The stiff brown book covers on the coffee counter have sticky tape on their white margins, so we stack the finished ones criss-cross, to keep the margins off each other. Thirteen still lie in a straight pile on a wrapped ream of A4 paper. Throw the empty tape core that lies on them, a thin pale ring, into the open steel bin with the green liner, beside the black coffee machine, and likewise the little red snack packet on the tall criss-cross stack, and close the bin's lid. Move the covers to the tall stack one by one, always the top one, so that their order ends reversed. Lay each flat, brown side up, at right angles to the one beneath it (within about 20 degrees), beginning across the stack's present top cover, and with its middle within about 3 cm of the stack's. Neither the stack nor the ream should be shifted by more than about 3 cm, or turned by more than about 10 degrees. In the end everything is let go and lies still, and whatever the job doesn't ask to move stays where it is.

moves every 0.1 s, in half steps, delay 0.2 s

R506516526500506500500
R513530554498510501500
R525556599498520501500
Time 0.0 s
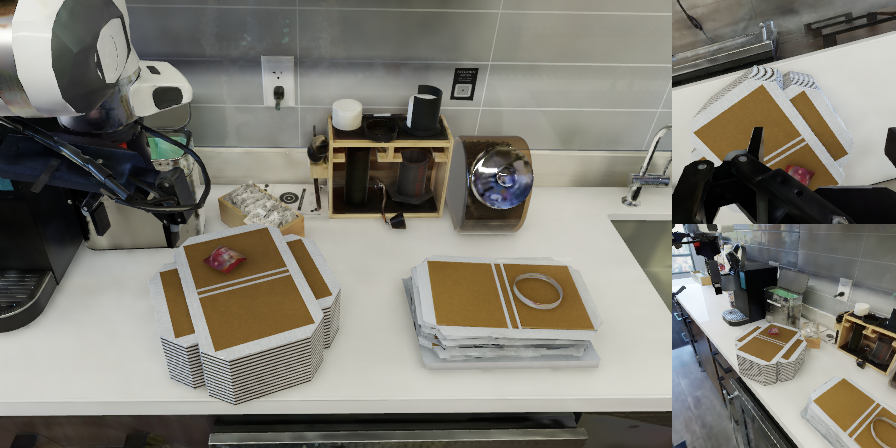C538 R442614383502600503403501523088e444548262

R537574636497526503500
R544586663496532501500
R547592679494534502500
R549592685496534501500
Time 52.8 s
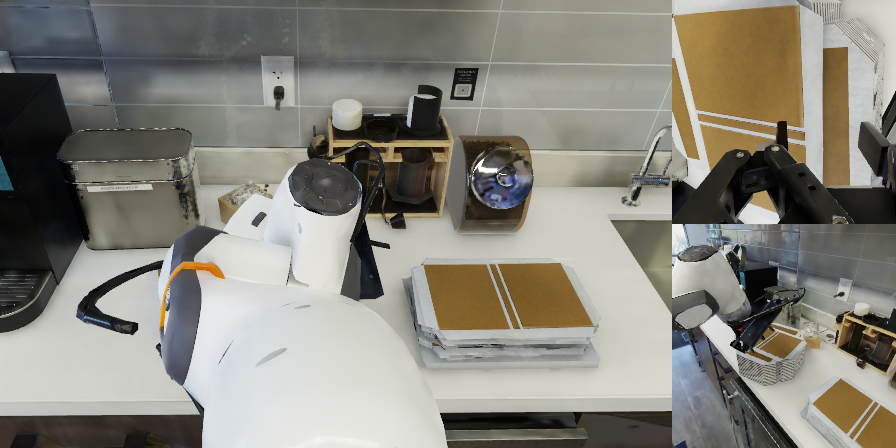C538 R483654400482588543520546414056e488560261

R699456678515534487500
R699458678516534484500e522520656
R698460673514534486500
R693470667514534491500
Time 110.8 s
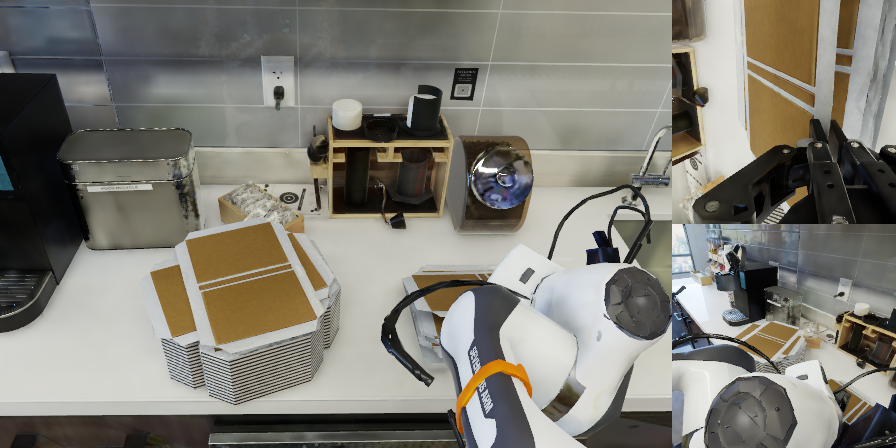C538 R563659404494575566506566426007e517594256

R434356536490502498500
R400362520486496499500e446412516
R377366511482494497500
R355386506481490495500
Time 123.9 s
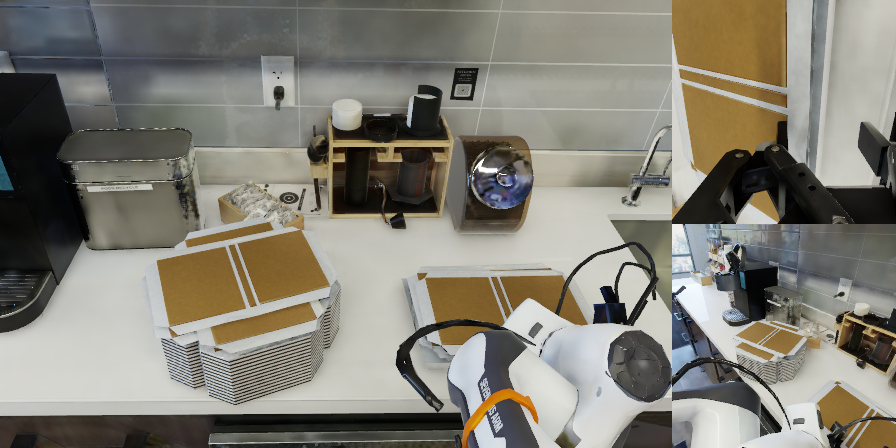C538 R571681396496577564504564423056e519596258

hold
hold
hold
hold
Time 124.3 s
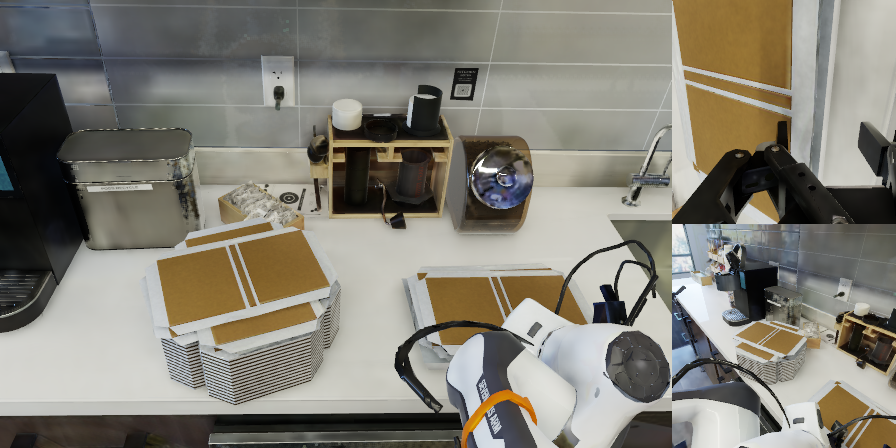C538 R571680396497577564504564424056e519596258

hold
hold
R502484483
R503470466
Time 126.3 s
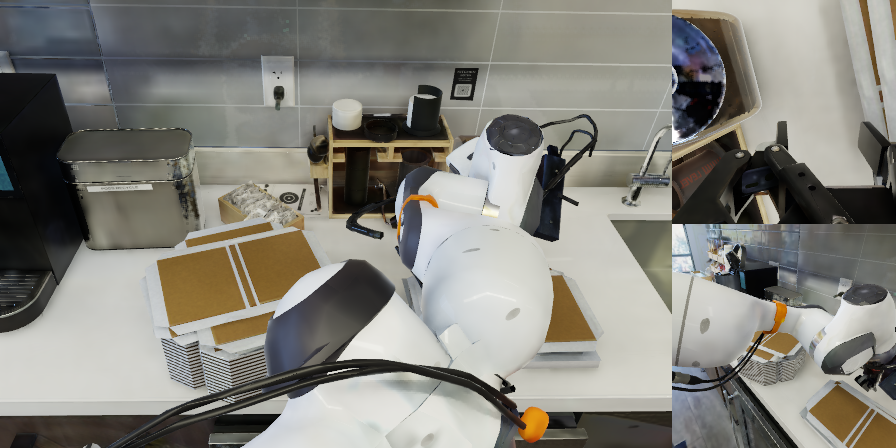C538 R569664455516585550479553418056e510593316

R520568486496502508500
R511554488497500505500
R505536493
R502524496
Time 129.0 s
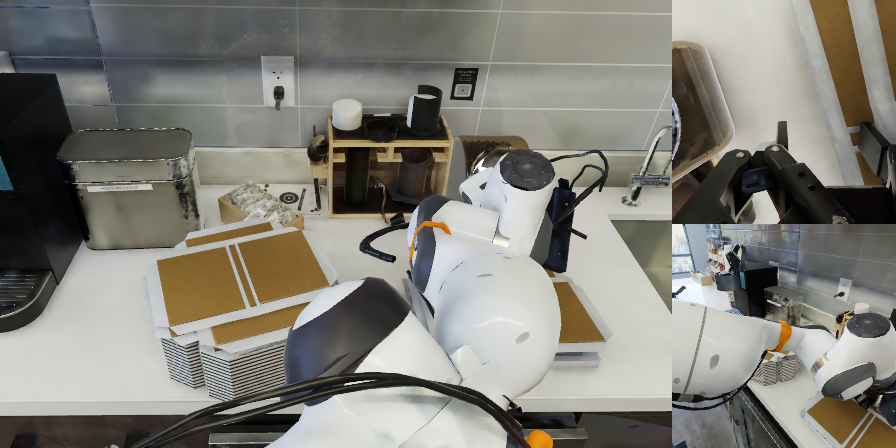C538 R574676450515586548475551418055e513597315

R484452456498498501500
R484440430500496500500
R484456381503486500500
R484478339507476499500
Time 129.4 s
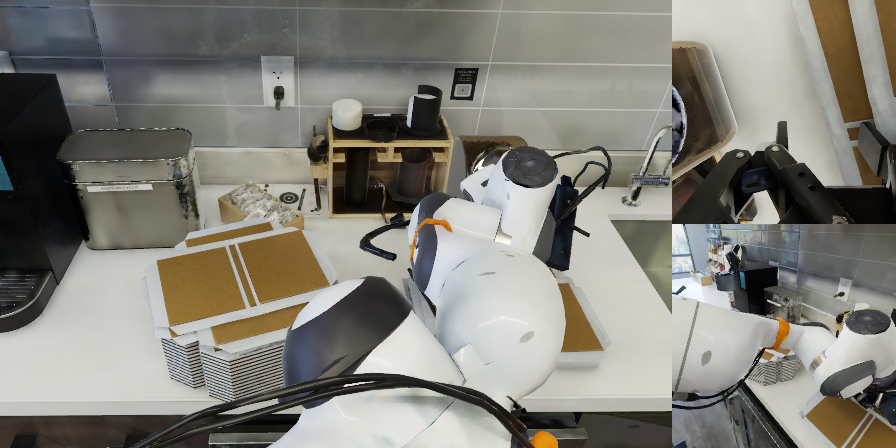C538 R574672448514586549475551418055e513595312

R481502314512470498500
R476516302516468497500
R466520305516466497500e501470304
R458518314519464497500e493490306
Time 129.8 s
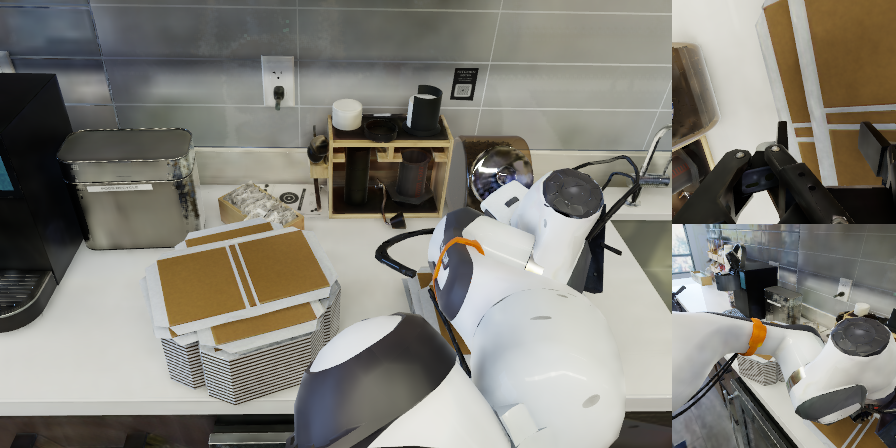C538 R577669429509584554484555418055e516589294

R455524348519466497500
R457532380519470497500
R460540439516478497500
R464544491513486500500
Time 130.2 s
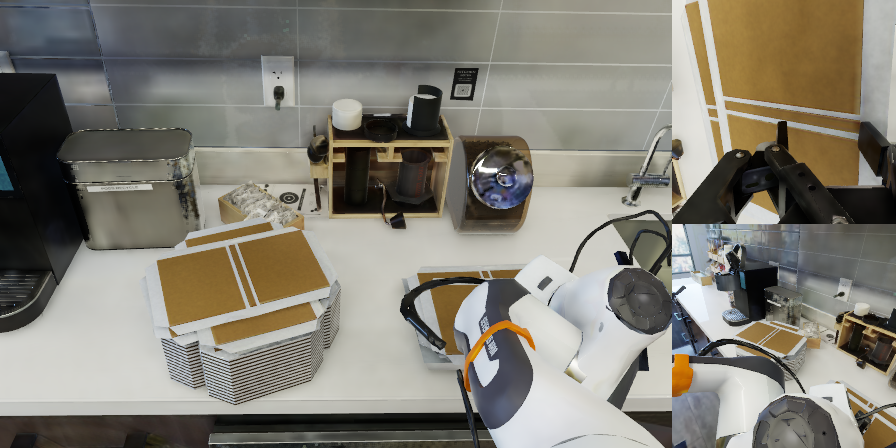C538 R577674400501581559497559420055e517588269

R468526518510492500500
R476510525506496498500
R486498517
R494492508
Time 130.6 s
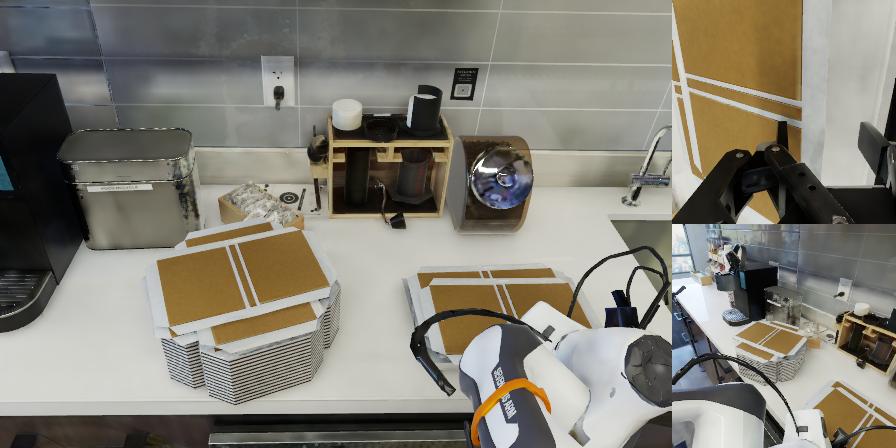C538 R573681395495577564502564423055e518594260

R497492503499500493500
R498492501499500493500
R497494500
R495496497
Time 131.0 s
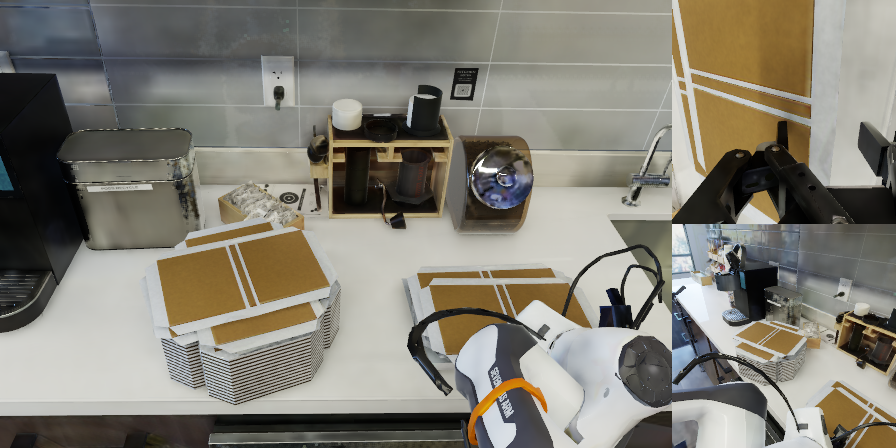C538 R572681396495576565503565424055e519595260

R495498497
R496498495
R499500493
R501502494
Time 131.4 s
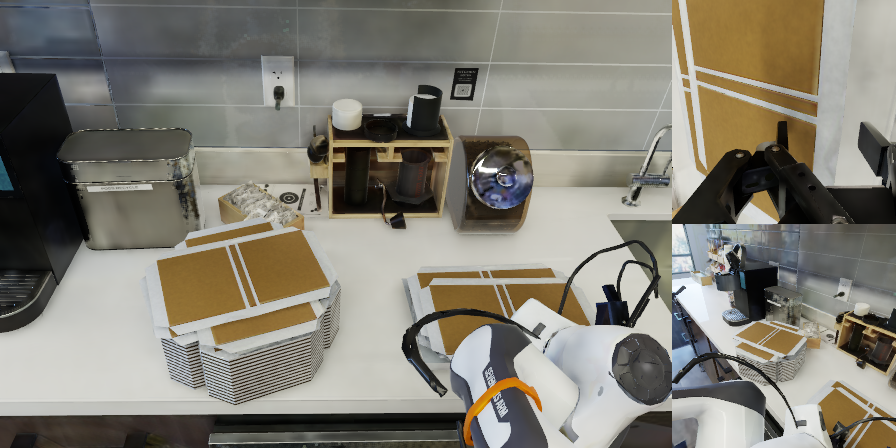C538 R572680397496576565505565424055e518594260

R502502496
R502502496
hold
hold
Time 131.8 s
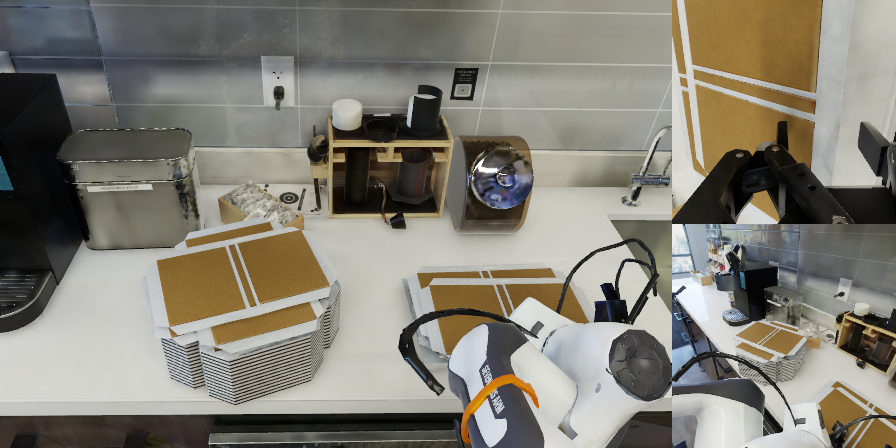C538 R572680396497577564505564423055e518593261

hold
hold
hold
R499500508501500502460
R499500514501500502460
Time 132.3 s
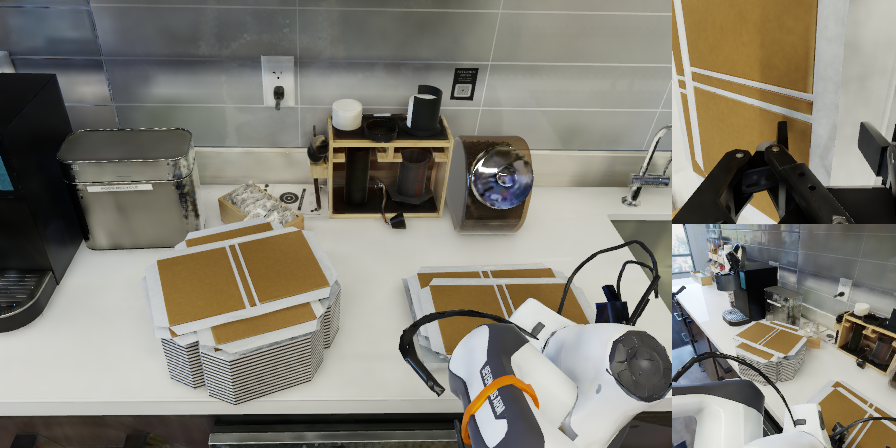C538 R572681396497577564504564423055e518593261

R499500514501500502460
R499500514501500502460
R487482513501500502469
R475464510500500500479
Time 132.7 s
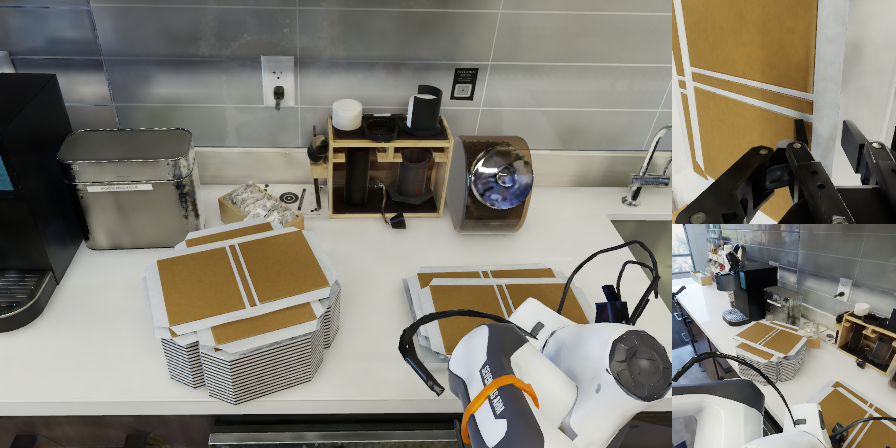C538 R572680396497577564504564423027e518593261

R461438512498498501481
R451414512496498501482
R455384527496498501485
R461368538494498502487
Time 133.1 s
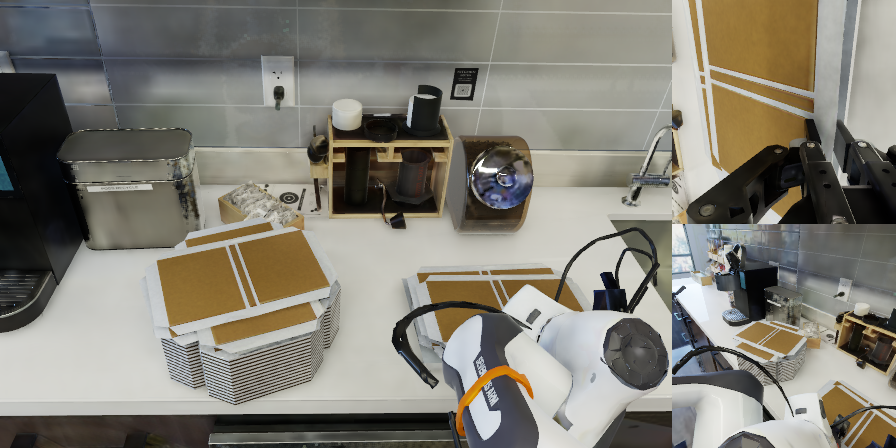C538 R570674399498575566503566425015e517591261

R467358554493498504490
R470356564491498502492
R451358554490504503495
R429362543488510505500
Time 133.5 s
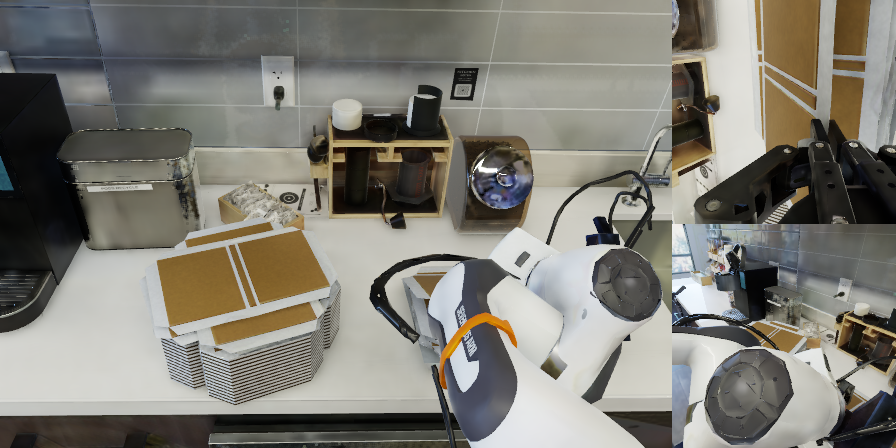C538 R564654406498574567504567426005e512583262

R391376538483528504500
R365388534477542506500
R344404531471554506500
R337416529466562502498
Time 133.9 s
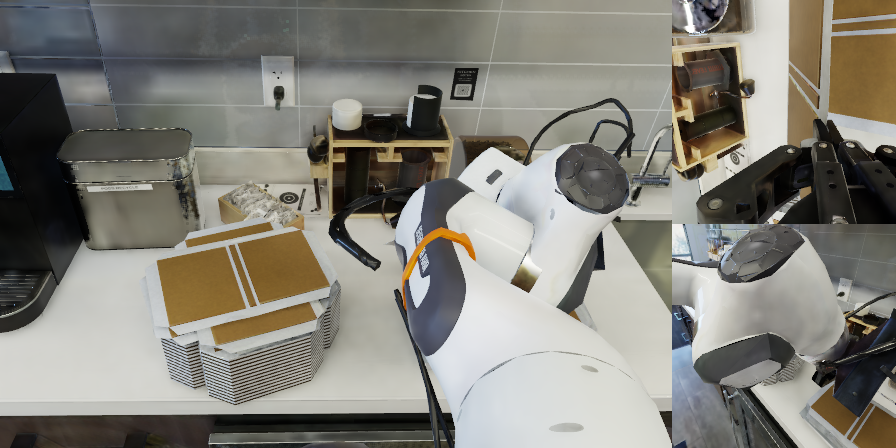C538 R552634416499576565497565424003e504572267

R338430527464568501498
R343436526467572498498
R341448525476576496498
R340452526485576497498
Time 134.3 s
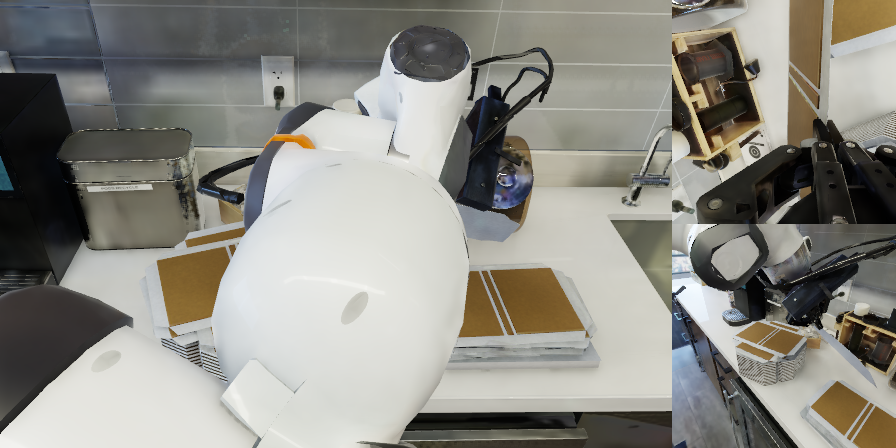C538 R523620422512584553473554420003e482555275

R338458520496576493498
R337454516504576489498
R333454511513576487498
R327454511516576484498e442496543
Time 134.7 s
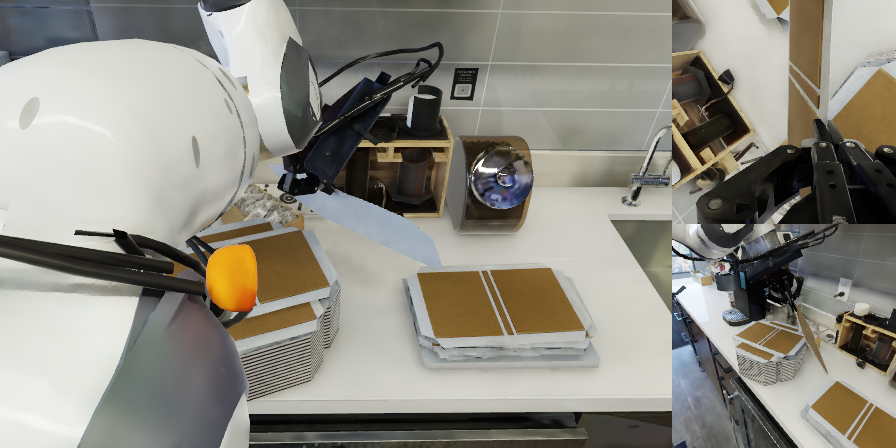C538 R495621425530589535445546430003e463548284

R344466512518568485498
R361474517517560486498
R408494517515540490498
R445510515512522493498
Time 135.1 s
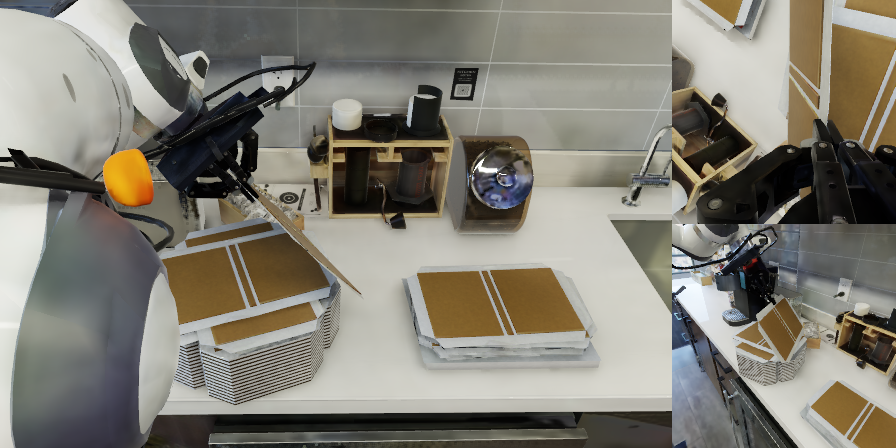C538 R467625423547585524427552456003e454547290

R455522506509510492498
R444536492507504496498
R433552482507500496498
R428566479507498496497
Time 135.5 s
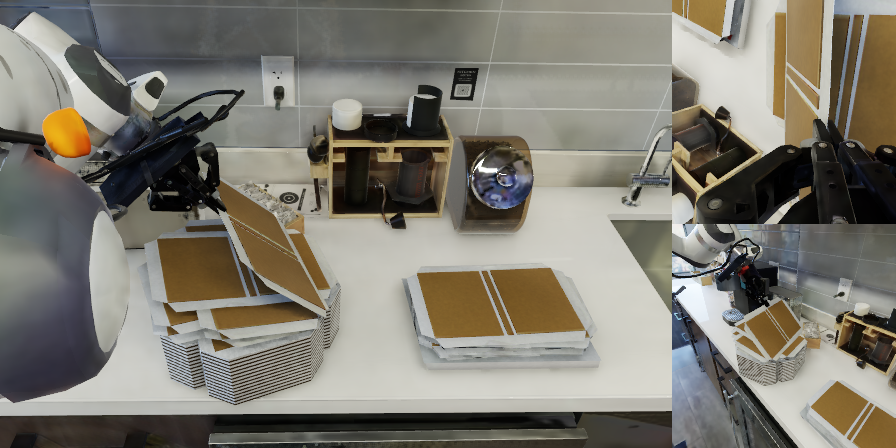C538 R457631424555581521426559468003e447548296

R438566484507498496496
R447560489506498498495
R459548498506498501494
R466538502507498502493
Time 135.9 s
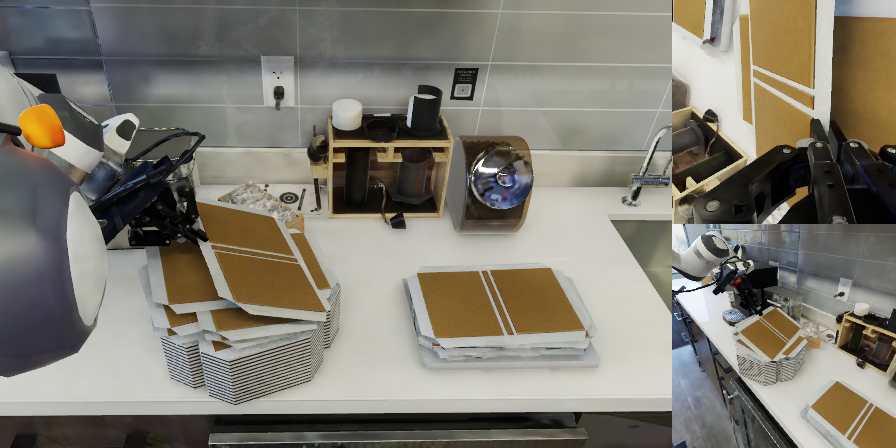C538 R449644420560577522429563470007e443548299

R471526509505498503492
R475518510507496505491
R477510514505496506491
R479504515505496506491
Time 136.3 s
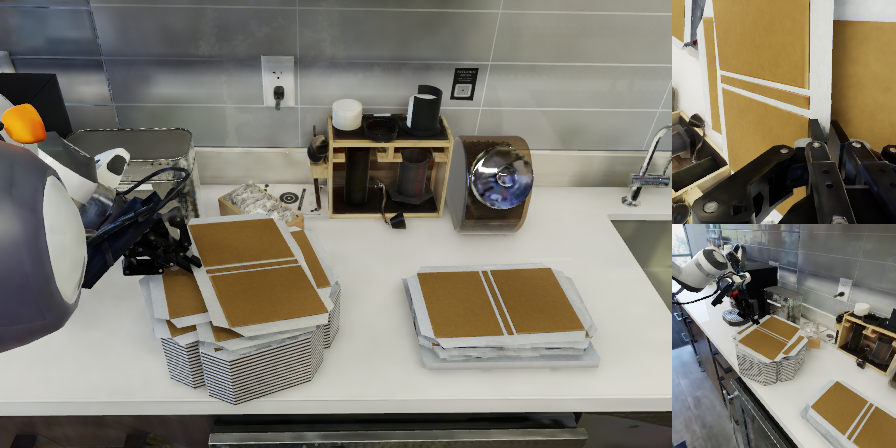C538 R446655418562576522430565470010e439549302

R480490517505498506490
R481480518505498506490
R481472518505498506490
R481472518505498506490
